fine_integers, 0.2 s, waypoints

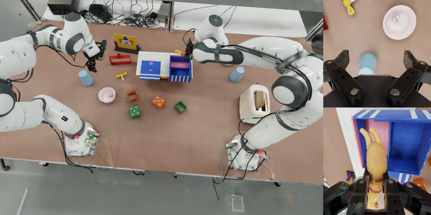R 480 -107 284, 21 27 -94, -98 0 -22, 16. L 357 432 265, 0 1 -100, -100 -2 0, 85. Camera -292 -4 1190, 40 2 -92, 8 -100 2
48001,-10714,28421,-19992,19470,494,1617,35704,43234,26508,-22416,21984,91,8482

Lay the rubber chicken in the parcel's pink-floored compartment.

51151,-9096,24426,-18759,20461,768,14,35671,43271,26495,-22305,22046,2,8500
